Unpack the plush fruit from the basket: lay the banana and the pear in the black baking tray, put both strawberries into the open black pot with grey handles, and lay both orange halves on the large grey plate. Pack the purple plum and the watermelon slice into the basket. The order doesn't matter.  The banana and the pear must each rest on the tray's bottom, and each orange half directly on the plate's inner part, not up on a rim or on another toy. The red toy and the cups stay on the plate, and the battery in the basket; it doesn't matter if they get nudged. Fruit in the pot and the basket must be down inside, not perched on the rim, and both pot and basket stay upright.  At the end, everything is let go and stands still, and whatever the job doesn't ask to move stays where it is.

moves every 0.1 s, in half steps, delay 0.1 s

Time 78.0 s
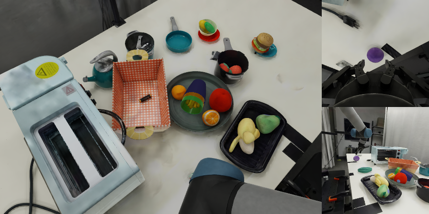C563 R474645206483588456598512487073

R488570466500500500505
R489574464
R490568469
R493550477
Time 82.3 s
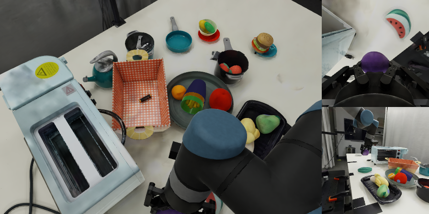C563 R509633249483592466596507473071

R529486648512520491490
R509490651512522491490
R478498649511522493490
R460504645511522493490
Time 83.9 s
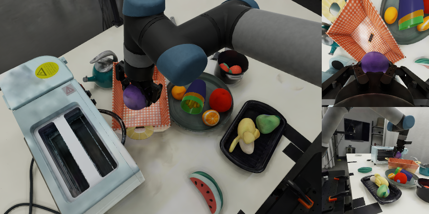C563 R483635325486598488583505444071

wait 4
R500516500
R499530502
R499564502
R497590501
R500600500
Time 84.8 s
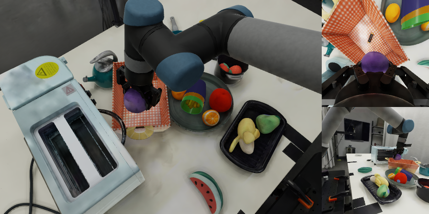C563 R483642325486598488583505444071

R500592500
R500566500
R500548500
R500532500
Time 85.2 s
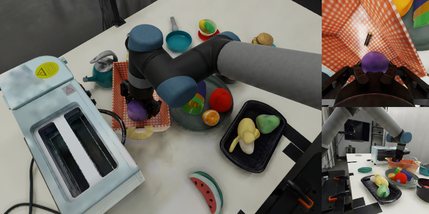C563 R482657325486598488583505444071

R502532501
R502520501
R500510500
R500502500
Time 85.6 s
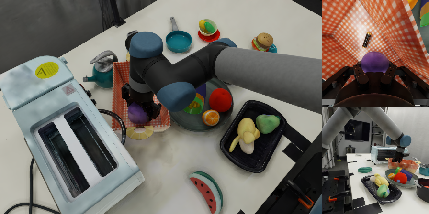C563 R482662325486598488583505444071

R502502501
R502500501
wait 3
R502500501501500498514
R502498501501500498514
R500498500500500500514
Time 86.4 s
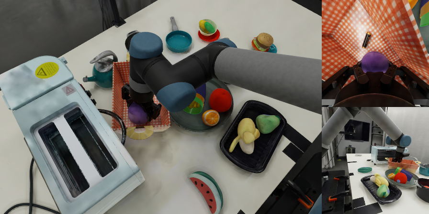C563 R483662325486598488583505444074

R498498499500500500508
hold
hold
hold
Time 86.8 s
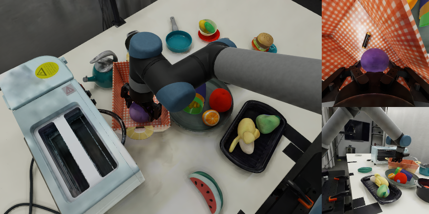C563 R483662325487598488583505444085

hold
R497484497
R496472494
R503438499
R507414505
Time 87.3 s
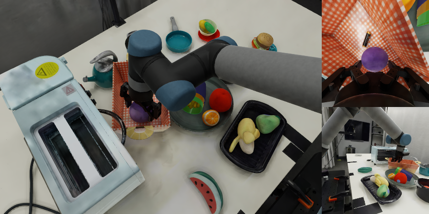C563 R483659325487598488583504444085

R532396486504488501500
R553400463506478502500
R580414428510458501500
R592428411513448500500
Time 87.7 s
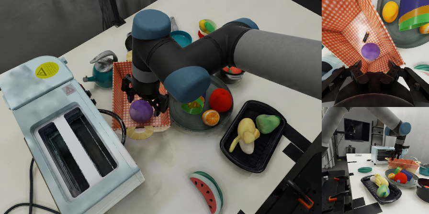C563 R489642320488599489588506453085

R603456394515434499500
R604472390516432497500
R603500386514426496500
R600512383512426496500
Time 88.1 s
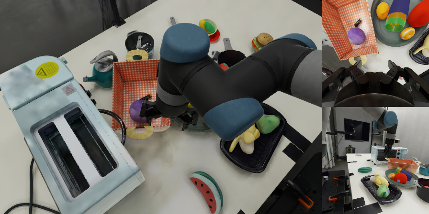C563 R507635301492599493599507492085

R598530382510428495500
R597538381510432495500
R591544392508442494500
R581544401508452496500
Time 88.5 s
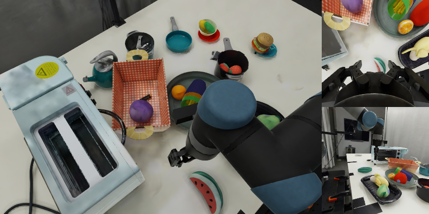C563 R526641279498600497593503536085

R559534429505468498500
R541526449503480499500
R518512479501492498500
R508504490
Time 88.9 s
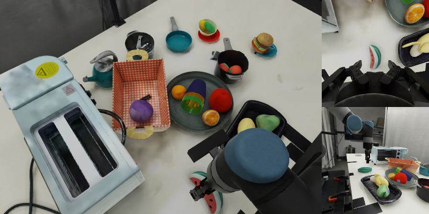C563 R536647267500600500584500554085

hold
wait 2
R501518498
R501536498
R503568497
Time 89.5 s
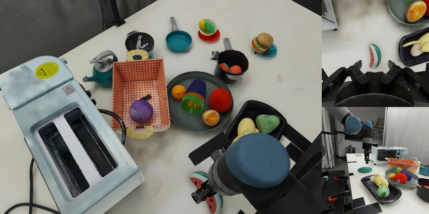C563 R536649266500600500584500554085

R503584497
R504578495
R503558497
R503540499
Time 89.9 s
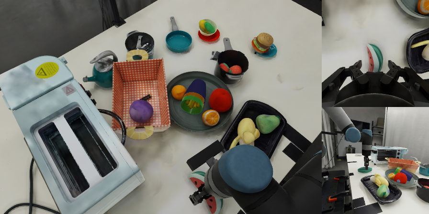C563 R537662266500600500584500554085

R503536499
R503522499
R503512499
hold
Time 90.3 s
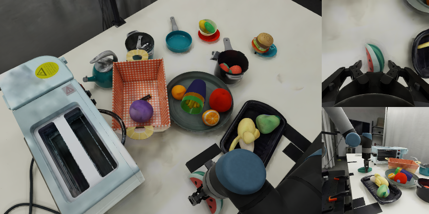C563 R537667266500600500584500554085

hold
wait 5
R500500500500500500460
R500498500500502500460
R500498500500502500460
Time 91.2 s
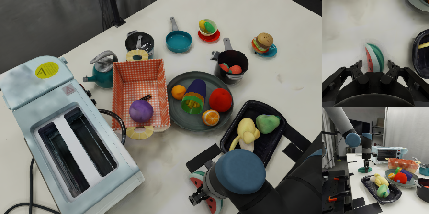C563 R537667265500600500584500554074

R500500500500502500460
R500500500502500501460
R500500500502500501460
R500498500500500500460
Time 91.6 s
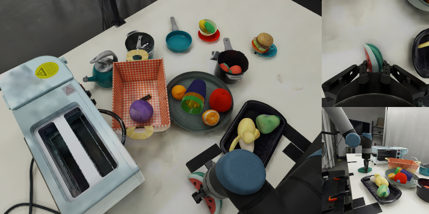C563 R537667265500600500584500554041

R498498499500500500460
hold
hold
R500486500
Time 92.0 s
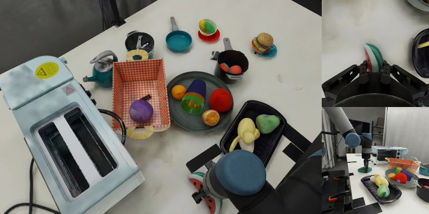C563 R537667265500600500584500554041

R500472500
R500438500
R497414501
R488400515500492500490
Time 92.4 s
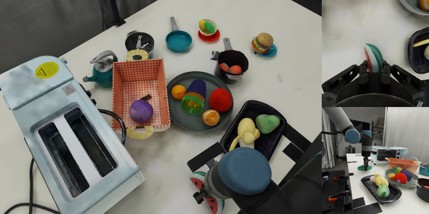C563 R537660265500600500584500554041

R480404527500488500490
R456418565500468500490
R435430594499452502490
R420450620500430500490
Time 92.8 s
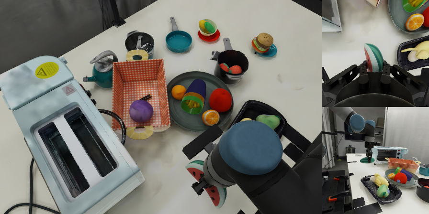C563 R532644273500600500577500564041

R417460622500424500490
R416474625500414500490
R413480627500410500490
R415490629500406500490
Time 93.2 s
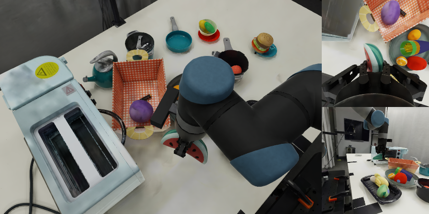C563 R516636295500600500536500593041

R415494629500404500490
R415500627498406499490
R413504627498408499490
R415508629500414500490
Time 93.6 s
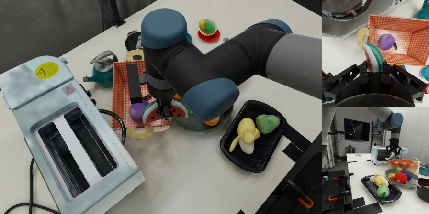C563 R500635319500600500476500597041

R415512629500420500490
R422514621500434500490
R428516610498446499490
R449514580498464499490
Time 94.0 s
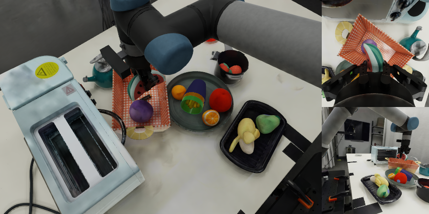C563 R485636342500600500433500575041

R463512557498478499490
R485510524500492500490
R493508513
R502506501
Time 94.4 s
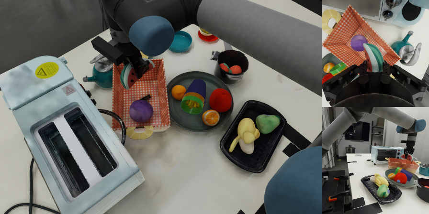C563 R479637351500600500424500565041

hold
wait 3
R500516500
R500530500
R499564502
